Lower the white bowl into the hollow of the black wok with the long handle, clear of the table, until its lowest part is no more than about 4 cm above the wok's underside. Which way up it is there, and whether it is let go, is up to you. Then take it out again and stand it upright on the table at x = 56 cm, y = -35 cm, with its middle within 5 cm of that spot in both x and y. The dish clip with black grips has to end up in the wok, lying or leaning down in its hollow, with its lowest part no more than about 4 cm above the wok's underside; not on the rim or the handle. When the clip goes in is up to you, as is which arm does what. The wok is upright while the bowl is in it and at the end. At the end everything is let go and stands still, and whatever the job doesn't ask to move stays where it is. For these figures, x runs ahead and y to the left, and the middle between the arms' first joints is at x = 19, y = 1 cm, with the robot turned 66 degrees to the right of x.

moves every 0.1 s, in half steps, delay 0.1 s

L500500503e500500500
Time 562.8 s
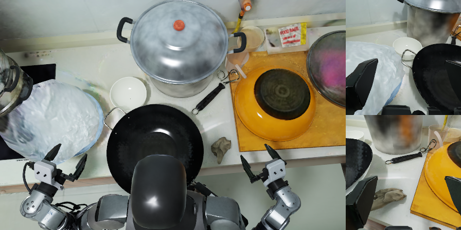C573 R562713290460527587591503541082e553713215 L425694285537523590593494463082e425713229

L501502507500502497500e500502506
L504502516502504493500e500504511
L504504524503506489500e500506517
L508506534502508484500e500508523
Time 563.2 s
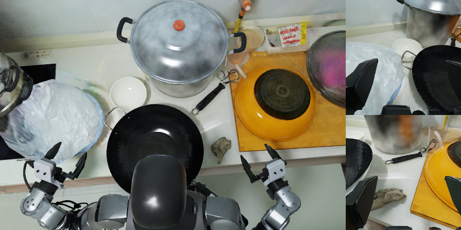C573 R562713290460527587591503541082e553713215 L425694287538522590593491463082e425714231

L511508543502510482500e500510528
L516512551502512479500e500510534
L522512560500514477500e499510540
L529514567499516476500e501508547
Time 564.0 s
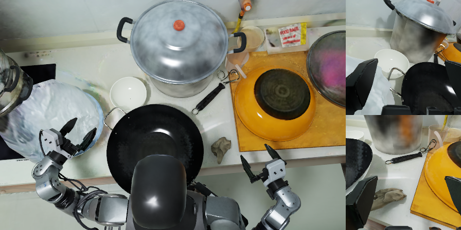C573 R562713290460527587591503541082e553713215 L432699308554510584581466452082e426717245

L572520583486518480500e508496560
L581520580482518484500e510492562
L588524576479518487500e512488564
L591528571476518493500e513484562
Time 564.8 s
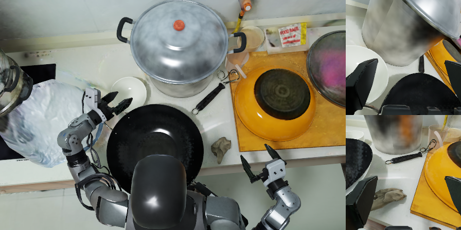C573 R562713290460527587591503541082e553713215 L459710335568524569568444453082e430713267

L569540536471504519500e518466550
L559540529473502524500e518464547
L544540525474498528500e518464541
L529536522477496531500e518462538
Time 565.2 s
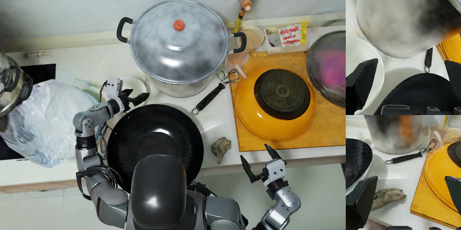C573 R562713290460527587591503541082e553713215 L470719341564546561575445463082e433707276

L518532519480492531500e517464534
L507528516484490532500e515466530
L498520516487490530500e514466526
L493512515490490530500e514466523
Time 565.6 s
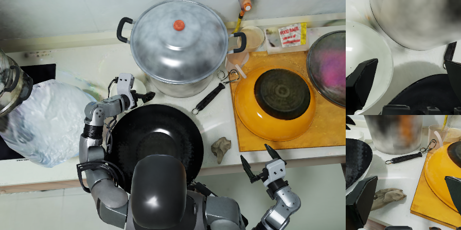C573 R562713290460527587591503541082e553713215 L471727343549567556587458474082e436701282

L487506515493490527500e512468519
L484500513494490523500e510472516
L487494513497490517500e508478511
L491486511500492511500e506482509
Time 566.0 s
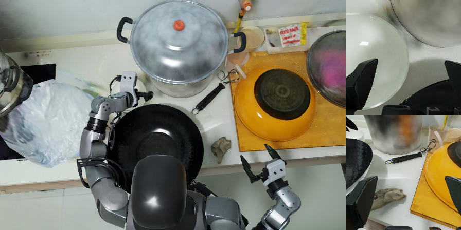C573 R562713290460527587591503541082e553713215 L468731344532579553595473483082e438697285

L498482510503496506500e504486507
L506478509e501490504
L508476511506500497500
L510474510507502496500
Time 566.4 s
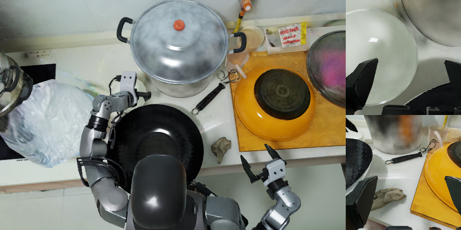C573 R562713290460527587591503541082e553713215 L466733344525582552597479486082e438696285

L510474510507502496500
L513474510507502496500
L508478509507502496500
L506486506
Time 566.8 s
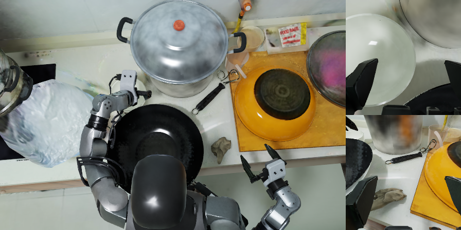C573 R562713290460527587591503541082e553713215 L466731345526581553597478485082e439695286

L504492501
hold
hold
hold
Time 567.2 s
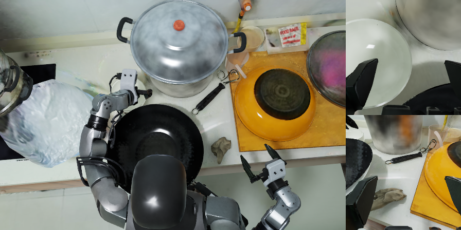C573 R562713290460527587591503541082e553713215 L467729346528579554596477484082e438695286

hold
L500512506497492497460
L501522510497486494460
L503530514496480493462
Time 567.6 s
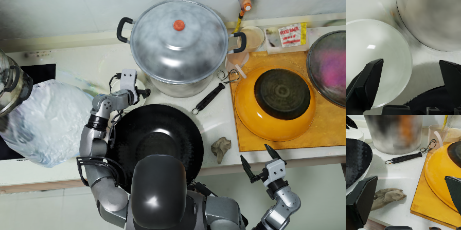C573 R562713290460527587591503541082e553713215 L467730346527579555596477487059e439695286

L503530514497482491481
L503520511497486494493
L498520507497492503500e520518503
L501522504497496508500e523516506
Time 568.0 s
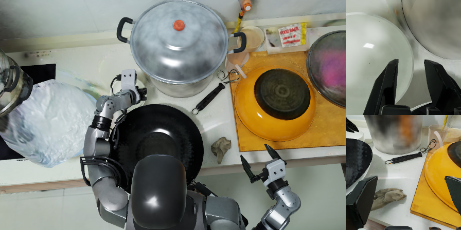C573 R562713290460527587591503541082e553713215 L468734348525579556596472496031e441698286

L500526500494496511500
L494524500496496513500
L500522500496498510500
L501518501497498511500
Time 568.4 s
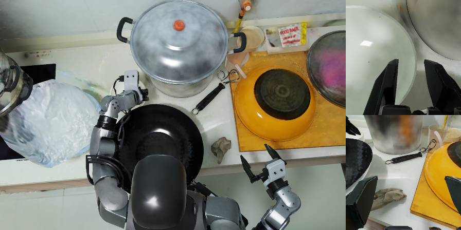C573 R562713290460527587591503541082e553713215 L468738349520581554597476499031e444700287

L501516501496498510500
L503512500497502511500
L501512499497504514500
L503512497497504514500
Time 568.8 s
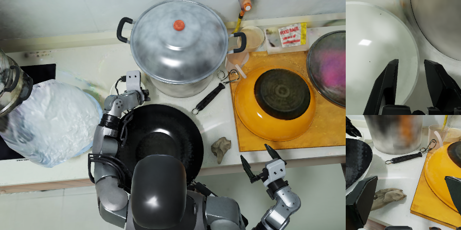C573 R562713290460527587591503541082e553713215 L468740349516583553598481501031e446699288

L504512496494504514500
L501512496494504514500
L501512496496506515500
L500512494497506514500
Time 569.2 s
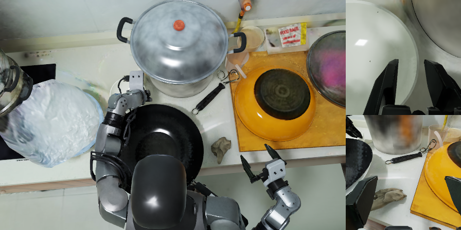C573 R562713290460527587591503541082e553713215 L469741348511585551599487500031e448698289

L501510496497504511500
L503508497497504511500
L503510497496506513500
L501510496497506514500
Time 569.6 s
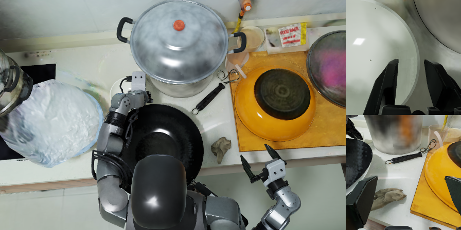C573 R562713290460527587591503541082e553713215 L469743348507587549600492498031e450698289

L501512496497506514500
L503510494497506514500
L501508496496504513500
L500504497497502508500
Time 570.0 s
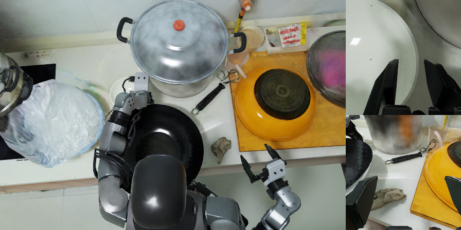C573 R562713290460527587591503541082e553713215 L470744347504588547600498496031e452697290

L499502499500502506500
hold
hold
L499504499
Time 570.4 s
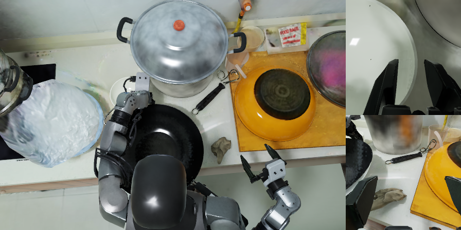C573 R562713290460527587591503541082e553713215 L470744347502588547600500495031e453697290

L499504499
hold
hold
hold
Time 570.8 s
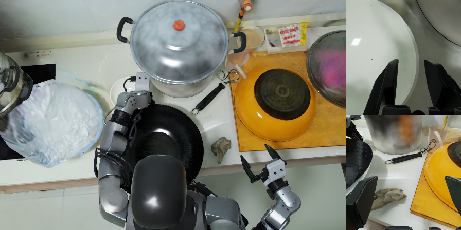C573 R562713290460527587591503541082e553713215 L469745347501588547600501495031e453697290

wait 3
L500500500500500500469
L500500500500500500469
L500500500500500500483
L500500500500500500495
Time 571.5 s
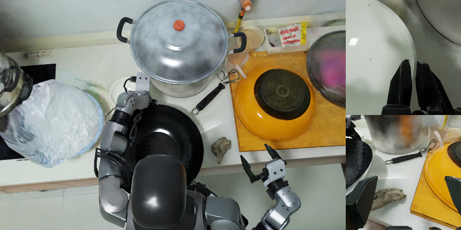C573 R562713290460527587591503541082e553713215 L470745347501588547600501495006e453697290

L500500500500500500494
L500500500500500500494
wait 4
L493494498501512501494
L487488498501522504494
L480480497503536506494
L477476500504542507495
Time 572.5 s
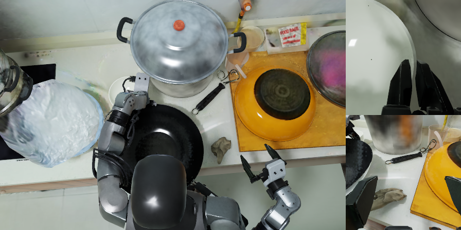C573 R562713290460527587591503541082e553713215 L468744347505588547599502486006e451696290

L484480501506530506495
L487480501507530507495
L487470504510536504495
L474466505511542509495
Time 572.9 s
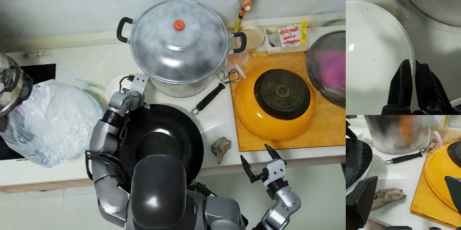C573 R562713290460527587591503541082e553713215 L465742345513588546594504465006e445694289

L479464507511546509495
L483466508511546506495
L480466508511546506495
L479466507511546506495
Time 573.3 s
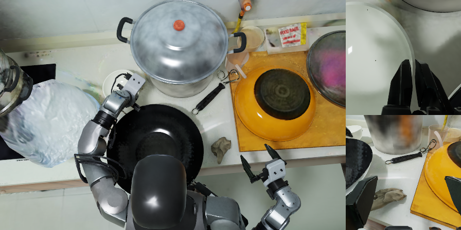C573 R562713290460527587591503541082e553713215 L460738345522587543581509442006e439689287

L482464507513548507495
L484462504513548507495
L484460501513548504495
L487460496511546503495
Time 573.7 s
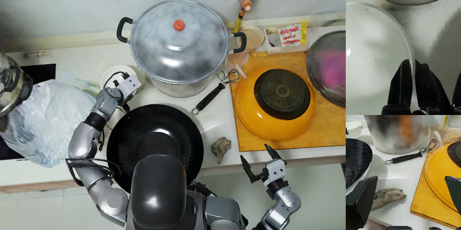C573 R562713290460527587591503541082e553713215 L457735344531587538561513422006e434685284

L490458493511544503495
L496464499511532503495
L497466497510530502495
L499464493508530500495
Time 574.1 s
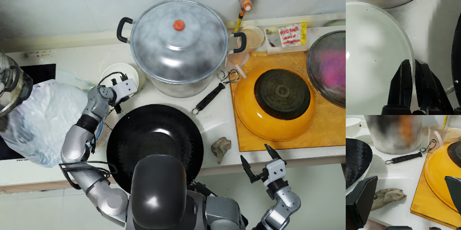C573 R562713290460527587591503541082e553713215 L455731341537587532540516410006e431683282

L496462493508528500495
L499462490510528499495
L502464487510528499495
L504462485510528499495
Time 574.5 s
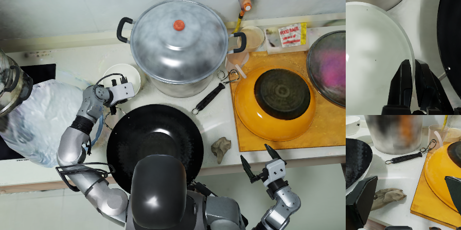C573 R562713290460527587591503541082e553713215 L454728338542587525524516404006e429682280

L504466490507522499495
L506468489507518499495
L507468487506518497495
L507466482506518497495
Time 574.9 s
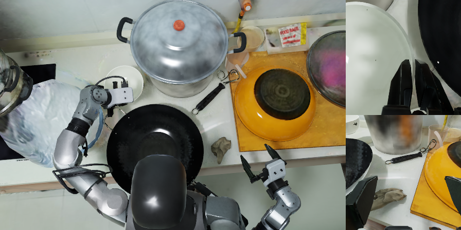C573 R562713290460527587591503541082e553713215 L455725334544588519510516402006e427680278

L510466482507520496495
L509468486507516496495
L510468487507516496495
L513466485507514496495
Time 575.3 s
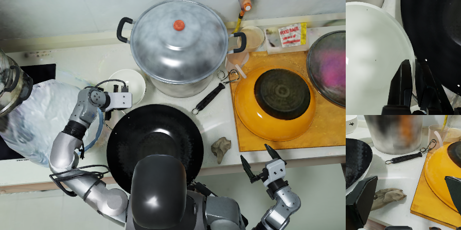C573 R562713290460527587591503541082e553713215 L456723329546588513499515401006e425679276

L514466483507514496495
L516468482506514494495
L516468482506516494495
L516466482506516494495
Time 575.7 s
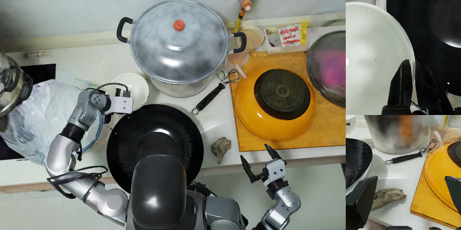C573 R562713290460527587591503541082e553713215 L458721324547588508490514401006e424678274

L513468490506510494495
L514470489506510494495
L514470486504510493495
L514470480504512493495
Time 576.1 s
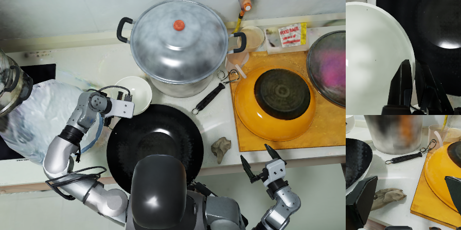C573 R562713290460527587591503541082e553713215 L459718320548588503482513402006e423677272

L517468480504512493495
L517468480506512494495
L516470482506512494495
L514472483504510493495
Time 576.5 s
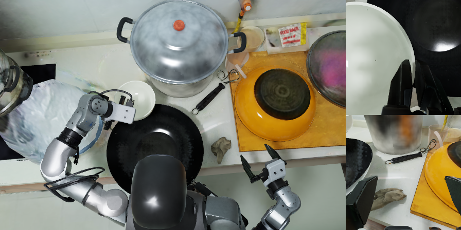C573 R562713290460527587591503541082e553713215 L462716315549587498475512404006e422676271

L511476492504508493495
L511476494506508494495
L510476493506506494495
L511474492506506494495
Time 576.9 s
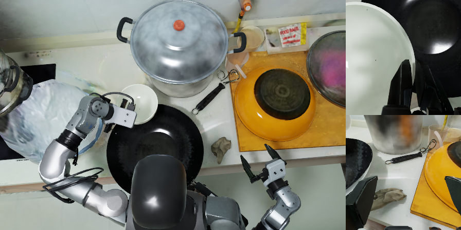C573 R562713290460527587591503541082e553713215 L463715312549587494470511405006e421675270

L511476492506506494495
L510478493506506494495e499484493
L509478494506504494495e499484493
L507484496503504494495
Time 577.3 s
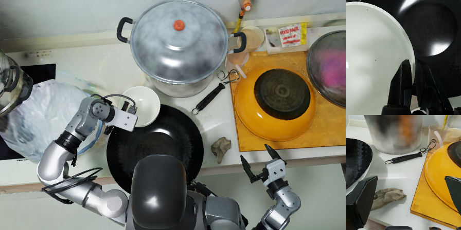C573 R562713290460527587591503541082e553713215 L464712309549587493465512407006e421674268

L506490494500504494495
L506486497503504494495
L507484499504504496495
L507484499504502496495
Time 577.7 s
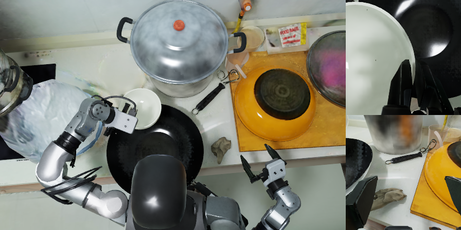C573 R562713290460527587591503541082e553713215 L465712307550586490463511408006e421673268

L507482499504502496495
L507482499503502494495
L507482502503502494495
L507482502506502494495
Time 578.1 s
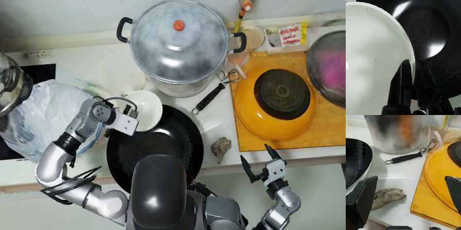C573 R562713290460527587591503541082e553713215 L465712305549586488460510409006e421673267

L507482502506502494495
L508482500506502494495
L507482502506502494495
L507482502506502494495
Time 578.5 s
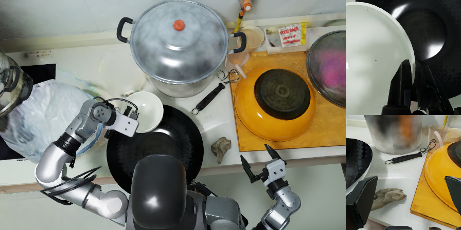C573 R562713290460527587591503541082e553713215 L466711304549586487459510409006e421673267

L506482503504502496495
L506484506506500494495e501488496
L504486507506500494495e501488496
L504490507503498494495
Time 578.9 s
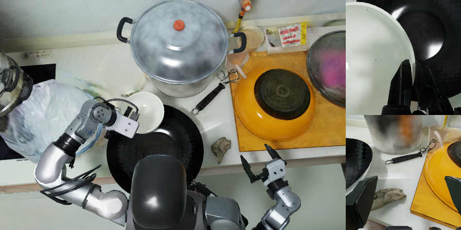C573 R562713290460527587591503541082e553713215 L466710304549586487457511410006e421672267

L501494504
L503490509504498496495
L504490507
L503494506
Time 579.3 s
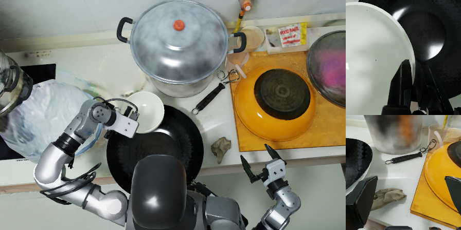C573 R562713290460527587591503541082e553713215 L467710304550586487458511410006e421671267

L503496503
L501496501
hold
hold
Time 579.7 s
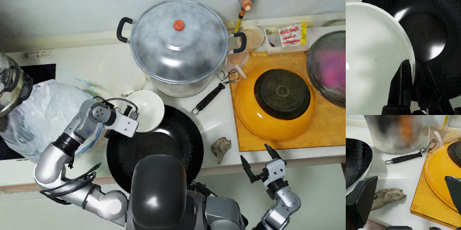C573 R562713290460527587591503541082e553713215 L467709304551585488458513410006e421671267

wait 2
L499512499500502503495e500504500
L497540491501510507495e499510501
L496576479504522513495e496522504
L499604459505536514495e496530504
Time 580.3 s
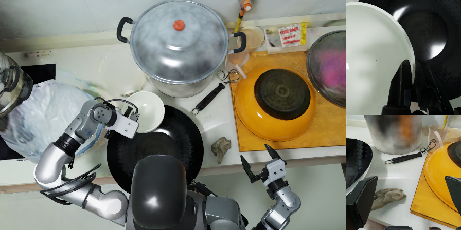C573 R562713290460527587591503541082e553713215 L467713304549586487455512411006e421672267

L505616439506546511495e494536503
L514608425507552504495e494538500
L517594411501552499495e494536497
L520568417500546494495e496530496
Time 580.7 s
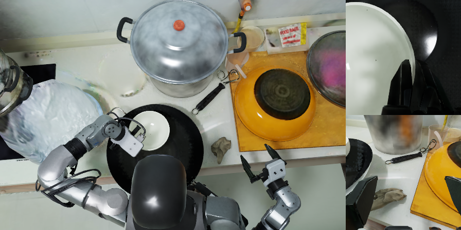C573 R562713290460527587591503541082e553713215 L467732293540589477435510425006e420678267

L518538441502534493495e497520497
L509518466501518496495e499510499
L504506485501508499495
L502504490
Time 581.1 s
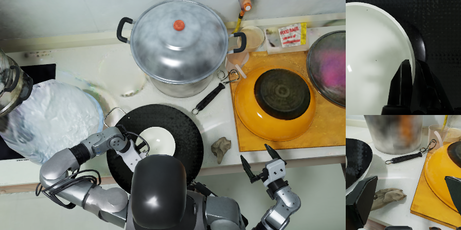C573 R562713290460527587591503541082e553713215 L470739285538588472423513437006e419682267

L500504492
L500504492
L500504492
L500504492
L500504494
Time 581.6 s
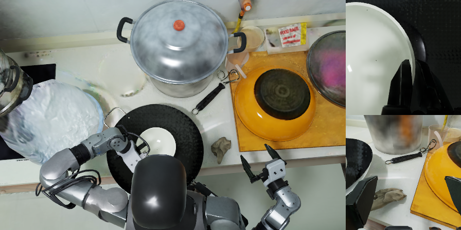C573 R562713290460527587591503541082e553713215 L470739284538588471423513438006e419682267

L499502496
hold
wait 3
L494492511501492501495e499496496
L478470541503472506495e496482487
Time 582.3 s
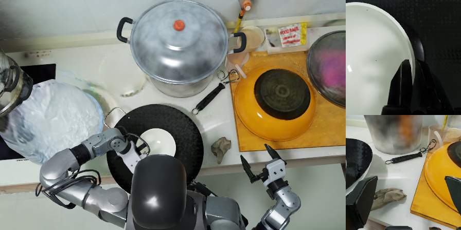C573 R562713290460527587591503541082e553713215 L470739284538588471423513438006e419681266

L461434572503446509495e493466476
L451402587503428506495e492458466
L452386571497422497495e492462460
L464392546493434490495e493472462
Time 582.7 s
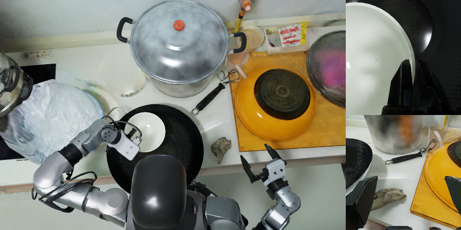C573 R562713290460527587591503541082e553713215 L462727295541590486445512417006e418676262

L478420524493454487495e496482473
L491458511496478490495e499492487
L497482506499492496495
L499492504
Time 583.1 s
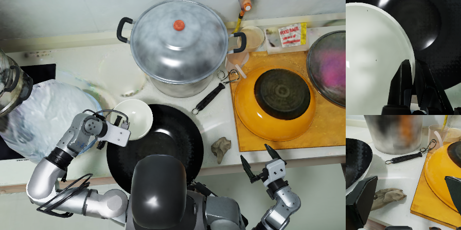C573 R562713290460527587591503541082e553713215 L458716299548588493467511406006e417673257

L500492506
L500494506
L500492506
L500494506
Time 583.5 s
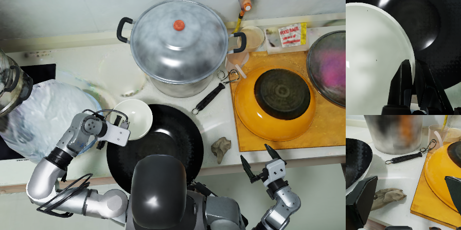C573 R562713290460527587591503541082e553713215 L458716299548588493468510406006e417673257

L500496503
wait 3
L500500506500498500495e500500503
L498500518503494500495e503502509
L498500538506488500495e504504518
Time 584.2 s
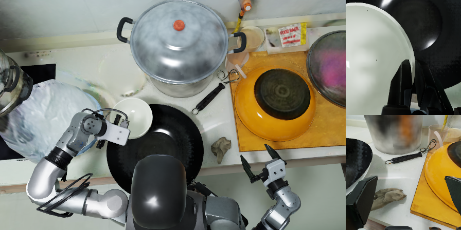C573 R562713290460527587591503541082e553713215 L458715300548588494469511406006e417673258

L495500561510482499495e507506530
L492500581511476500495e509510538
L490502596513470499495e514512545
L489502609514464497495e519516551
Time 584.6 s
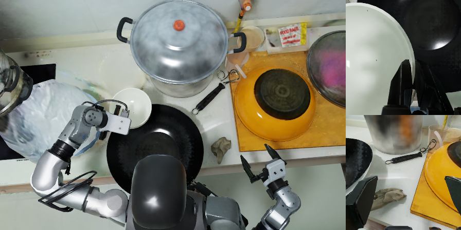C573 R562713290460527587591503541082e553713215 L459715310549587503478515404006e419674263

L486502617517460497495e523518553
L484506619516456496495e529522553
L483510617513452496495e533524554
L481516613510450496495e540526553
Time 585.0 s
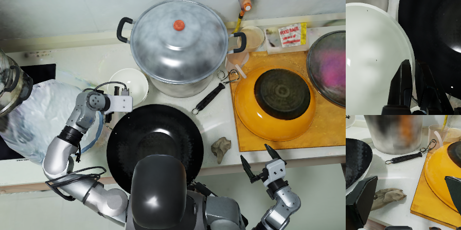C573 R562713290460527587591503541082e553713215 L459717329550585519500522402006e424678273

L480522606509448497495e543528550
L478532594506448497495e546530544
L475542580501448499495e548530540
L474548565497450500495e550530535
